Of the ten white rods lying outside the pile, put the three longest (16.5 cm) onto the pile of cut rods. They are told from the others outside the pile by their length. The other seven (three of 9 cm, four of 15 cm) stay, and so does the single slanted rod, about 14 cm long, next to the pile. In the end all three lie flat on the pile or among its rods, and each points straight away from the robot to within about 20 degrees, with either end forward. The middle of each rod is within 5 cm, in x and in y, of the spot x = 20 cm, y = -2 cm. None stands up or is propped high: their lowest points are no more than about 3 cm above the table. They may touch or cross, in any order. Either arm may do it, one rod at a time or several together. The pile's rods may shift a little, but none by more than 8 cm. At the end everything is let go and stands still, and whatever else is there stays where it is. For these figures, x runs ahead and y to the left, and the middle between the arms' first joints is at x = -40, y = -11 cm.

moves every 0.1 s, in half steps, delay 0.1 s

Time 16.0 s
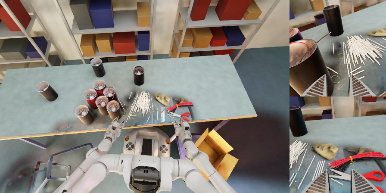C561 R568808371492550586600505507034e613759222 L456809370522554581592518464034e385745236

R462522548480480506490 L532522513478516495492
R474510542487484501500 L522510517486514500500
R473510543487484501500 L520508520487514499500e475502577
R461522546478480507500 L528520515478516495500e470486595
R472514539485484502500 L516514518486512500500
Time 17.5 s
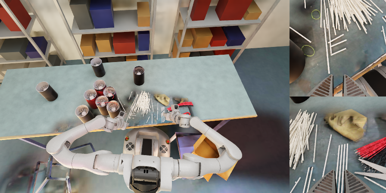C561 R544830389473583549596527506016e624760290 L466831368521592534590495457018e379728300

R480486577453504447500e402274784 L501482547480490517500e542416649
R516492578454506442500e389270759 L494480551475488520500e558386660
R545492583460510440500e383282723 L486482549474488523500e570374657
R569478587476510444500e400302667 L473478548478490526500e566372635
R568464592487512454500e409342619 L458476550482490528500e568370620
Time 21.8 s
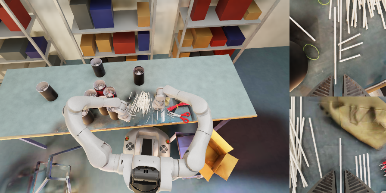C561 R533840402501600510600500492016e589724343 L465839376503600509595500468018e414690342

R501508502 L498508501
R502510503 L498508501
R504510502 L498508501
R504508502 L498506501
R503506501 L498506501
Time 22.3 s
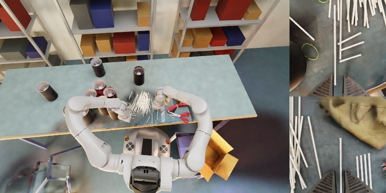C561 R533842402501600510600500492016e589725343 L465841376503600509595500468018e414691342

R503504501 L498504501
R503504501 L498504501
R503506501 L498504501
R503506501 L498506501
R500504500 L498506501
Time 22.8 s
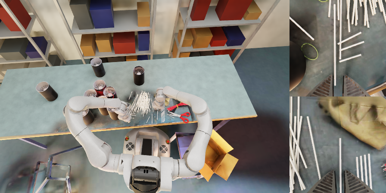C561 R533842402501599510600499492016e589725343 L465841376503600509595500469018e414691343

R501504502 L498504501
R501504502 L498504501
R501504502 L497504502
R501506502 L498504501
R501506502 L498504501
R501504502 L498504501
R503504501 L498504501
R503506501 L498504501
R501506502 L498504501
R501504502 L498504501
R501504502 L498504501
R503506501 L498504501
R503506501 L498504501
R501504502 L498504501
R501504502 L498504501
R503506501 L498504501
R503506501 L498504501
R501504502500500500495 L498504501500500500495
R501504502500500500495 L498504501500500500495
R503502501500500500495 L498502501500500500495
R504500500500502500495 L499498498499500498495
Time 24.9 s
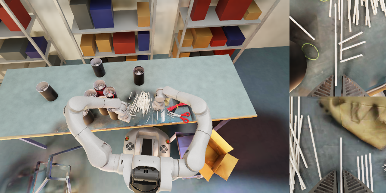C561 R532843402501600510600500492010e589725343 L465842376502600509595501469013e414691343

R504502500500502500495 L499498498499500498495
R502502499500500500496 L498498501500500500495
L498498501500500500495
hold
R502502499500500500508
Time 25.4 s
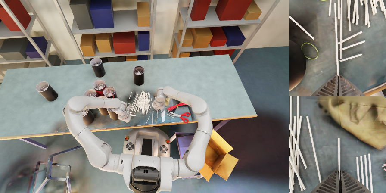C561 R533843402501599510600500491002e589725343 L465842376503600508595500469000e414691342

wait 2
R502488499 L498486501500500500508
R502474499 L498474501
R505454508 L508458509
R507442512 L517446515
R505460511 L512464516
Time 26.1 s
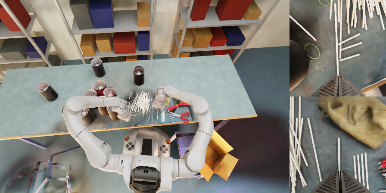C561 R534838402501600510600500491002e590723343 L466836376504600508595499469000e413688341

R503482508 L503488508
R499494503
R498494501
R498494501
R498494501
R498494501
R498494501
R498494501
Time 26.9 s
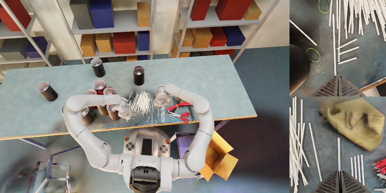C561 R534835404501599510600500491002e590721343 L467833378503600508595500469000e414686340

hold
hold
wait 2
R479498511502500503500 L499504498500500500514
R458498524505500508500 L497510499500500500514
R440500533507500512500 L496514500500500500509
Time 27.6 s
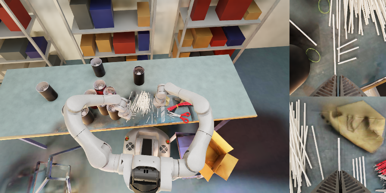C561 R532833405499599511600502491002e589721343 L467833378503600508595500469008e414686340

R439500538507500512500 L496518500
R454502529505500508500 L494514499
R455504526505500508500 L494514499
R443502533506500510500e478536507 L496516500
R453502527505500508500e482536505 L497514499
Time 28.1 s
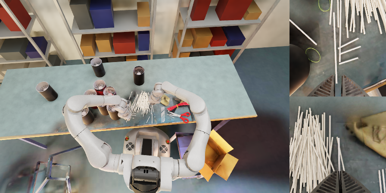C561 R518832414490598517599512491002e585724345 L466835378503600508595500468013e414688341

R461514520504500507500 L494514499
R453512527506498510500 L494514499500498500500
R453508527506500510500 L494514499
R467516519504500507500 L496512500
R470520516504500507500e487540499 L496512500
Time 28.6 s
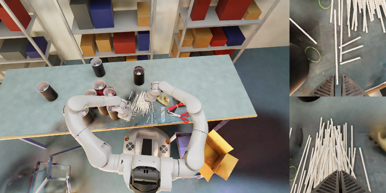C561 R507833420482596521598520492002e580731346 L465837378503600508595500469013e414689342

R475522513503500505500e489542497 L497510499
R489530505501500502500 L497510499
R489522505501500502500 L498508501
R486512504502500503500 L497508499
R489510505 L497508499
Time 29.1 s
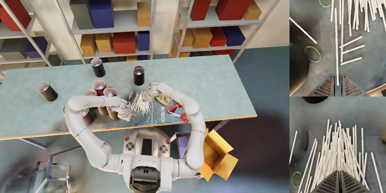C561 R502836423478595523597524492002e577737346 L465839378503600508595500469013e414690342

R492506503 L497510499
R495504503e501514497 L500512500
R497502502e501516497 L500510500
R505510497 L498508501
R503508498 L498508501
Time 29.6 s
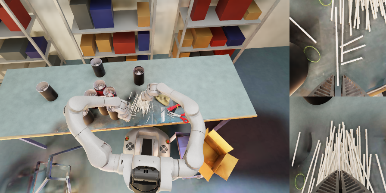C561 R500836424477594524596525492002e576739346 L465840378503600508595500470013e414691343

R501504497 L498508501
R502504499 L500506500
R500504500 L500506500
L498506501
L498506501
R499504498 L500506500
L499506498
L499506498
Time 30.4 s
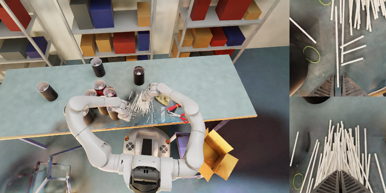C561 R501837424478594524597525492002e576739346 L465841378503600508595500470013e414691343

L499506498
L499506498
L497504499
L497504499
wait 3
L500504500
hold
hold
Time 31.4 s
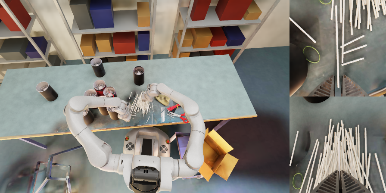C561 R501837424478594524597525492002e576739346 L465842378503600508595500469013e414692343

L500504500
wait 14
L500504500
L500504500
L500506500
L500506500
L500506500
L500508500
L500508500
L500508500
L500508500
L500508500
L500508500
L500508500
L500508500
L500508500
L500508500
L500508500
L500508500
L500508500
L500508500
R500500500501500502515 L500508500498500501495
R500500500501500502515 L500508500498500501495
R503500501500500500509 L503506501500500500495
L503504498500500500495
R500500500 L500500500
L500500500
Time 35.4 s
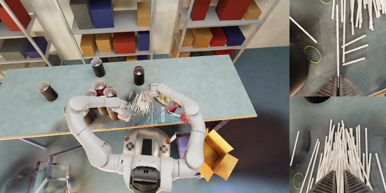C561 R500837424477594525596525492015e577739346 L464842378502600508595500469002e415691343

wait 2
L500500500500500500508
L500490500
L500480500
R516476492 L503478501
R533452484 L504480502
R528454492 L504486502
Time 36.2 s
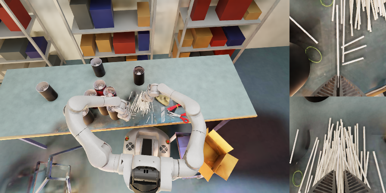C561 R502835422478595524597525493015e579738345 L464839378503600508595500469002e414690342

R537460491 L503486505
R547458480 L505486504
R557452478 L506486506
R557452478 L503486505
R557452478 L503486505
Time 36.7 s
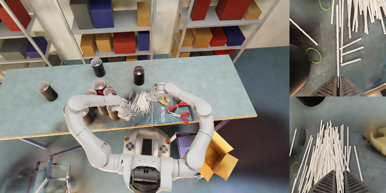C561 R513825417478594524597525493015e592731342 L465837378503600508595500469002e415689342

R551456480 L503486505
R536470487 L502488503
R528476487 L502490503
R525478487 L504490502
R525478487e524468485 L504492502
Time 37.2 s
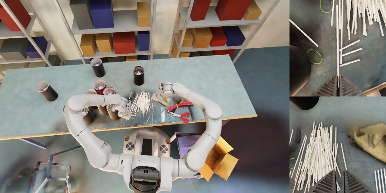C561 R523817413478594525597525493015e602727336 L466835379503600508595500469002e415687341

R521482489e520466487 L502492503
R512478497 L502492503
R510484496 L502494503
R507490493 L501494502
R506492491 L503494501
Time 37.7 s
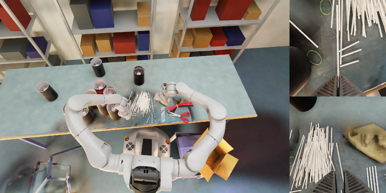C561 R527814411478594525597525493015e606722334 L466834380503600508595500469002e415687341

R506494491e507476493 L503494501
R509496492e506474494 L503494501
R503484501 L501494502
R500490500 L501496502
R501498497 L501496502
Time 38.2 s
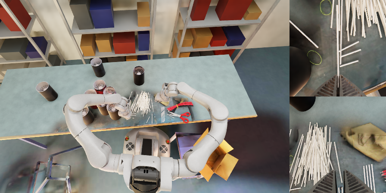C561 R529812410478594525597525493015e607719333 L466833380503600508595500469002e415687341

R500500496 L503496501
R498500497 L502496499
R498500497
R498500497
R498500497
R498500497
R498500497
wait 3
L530498507501496497500
L559496515501492497500
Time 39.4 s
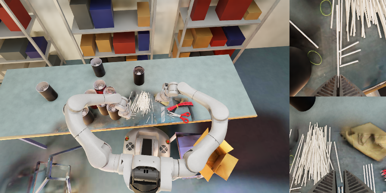C561 R529812410478594525597525493015e607718332 L468833380503600508595500470002e416686342

L552502515502492499500
L548506524502492499500
L554504537501490497500
L555504543501488497500
L533506526500492500500
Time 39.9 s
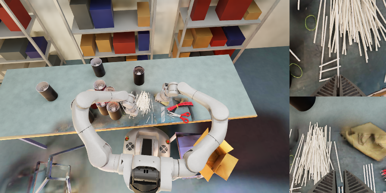C561 R529812410477594524597525492015e607718332 L482831386505599509597497478002e425687346

L525508536502494499500
L528508556501490497500
L532508558500490496500
L523510540499494498500e516530518
L518518529499494498500e510534515
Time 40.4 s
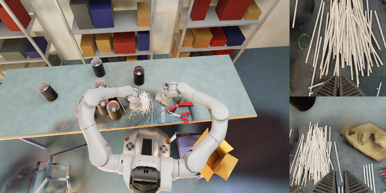C561 R529812410477594524597525493015e607718332 L490831398507599511599495485002e433691350

L513528520499494498500
L512524519500494500500
L513518518
L511516514499496498500e501526509
L508514509e495526508
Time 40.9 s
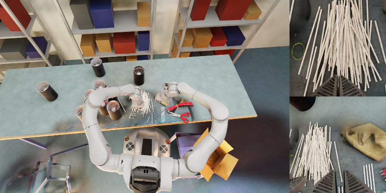C561 R529812410477594524597525492015e607718332 L494835404507599511599494489002e436697353

L499518506
L500514507500498500500
L504510510
L504508510
L505508508502498499500e496516505
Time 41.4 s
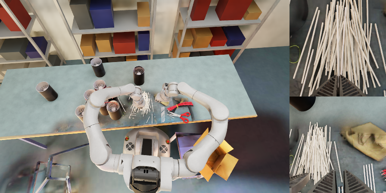C561 R529812410477594524597525492015e607718332 L495837406508599510599493491002e437701354

L504508507e492516503
L495510503
L495506503
L496504505
L496504505
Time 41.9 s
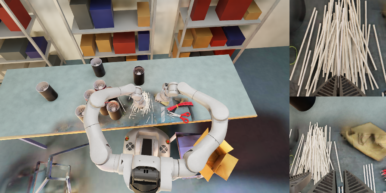C561 R529812410477594524597525492015e607718332 L496838406508599511599492492002e436702355

L496502505
L496502505
L496502505
L496502505
L496502505
L498502504
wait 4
L500500500500500500514
L500500500500500500512
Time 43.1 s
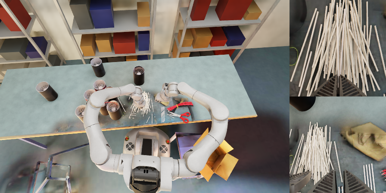C561 R529812410477594524597525492015e607718332 L496838407508599511599493492004e436703355

L500500500500500500506
hold
hold
hold
L481476512502490503500
L463452523502478506500
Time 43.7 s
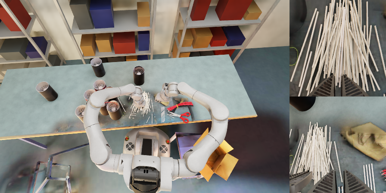C561 R529812410477594524597525492015e607718332 L495838407507599511600493493012e436702355

L447462529500476504500
L438486532502478503500
L429500530502478503500
L459500517501486502500
L459500517501486502500
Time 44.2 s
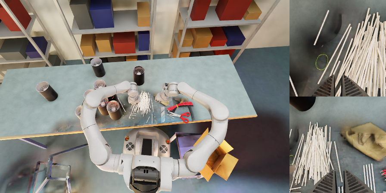C561 R529812410477594524597525492015e607718332 L481833414501599514599497511012e431700353

L443502522500482504500
L430502528500480504500
L459502517501488502500
L456504513501486502500
L446506515499482503500
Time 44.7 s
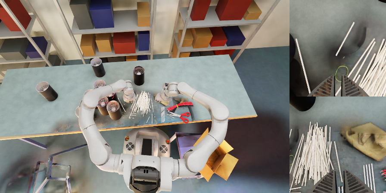C561 R529812410477594524597525492015e607718332 L469833419497599515597500523012e428701352

L442506517499482503500
L457506511499486503500
L467508500497488502500
L473510491496488500500
L475514487494488499500
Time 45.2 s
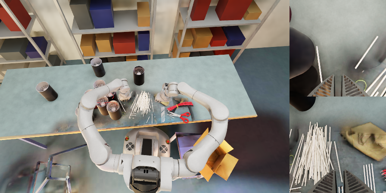C561 R529812410477594524597525492015e607718332 L457834423492599514594503535012e425703352

L481512488494490499500
L484510489496494500500
L489508490496496500500
L491506494497496499500
L492506491497496499500
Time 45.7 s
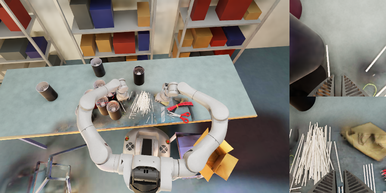C561 R529812410477594524597525492015e607718332 L453836422491599511591504541012e422706352

L492504491497496499500
L495504492496496498500
L496506493
L497506492
L501502494
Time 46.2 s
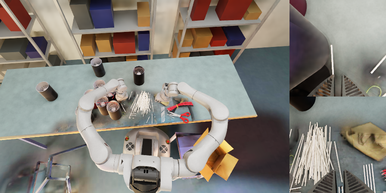C561 R529812410477594524597525492015e607718332 L451837421491599509590504543012e420708351

L502500496
L502500496
L504500495
L504500495
L504500495
L504500495
L504500495
L502500496
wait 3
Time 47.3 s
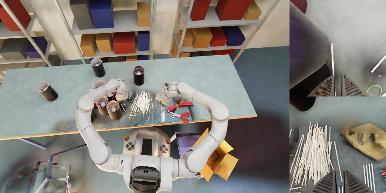C561 R529812410477594524597525492015e607718332 L451837420491599509590504543012e420708351

hold
L499506498498498501500
L496510498
L495514496497498502500
L497512495
L497510492496500500500
L495510492
L496508493
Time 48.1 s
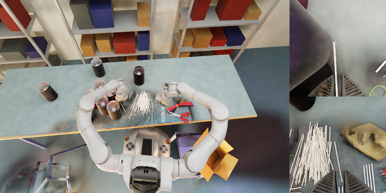C561 R529812410477594524597525492015e607718332 L450840419491599507590506544012e421709352

L496506498
L498506497
L499506498
L500506500
L500506500
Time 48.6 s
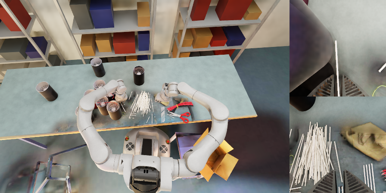C561 R529812410477594524597525492015e607718332 L449841418490599506590506544012e421710352

L502504499
hold
L501504502
L501504502
L503504501
L503504501
L503506501
L503506501
L501504502
L501504502
L501504502
L501504502
L502504503
L502504503
L501504502
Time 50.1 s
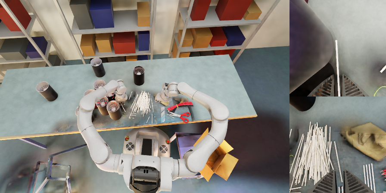C561 R529812410477594524597525492015e607718332 L449842418490599505590506544012e421710352

L501504502
L501504502
L501504502
L501504502
L501504502
L501504502
L501504502500500500495
L501504502500500500495
L500504500500500500495
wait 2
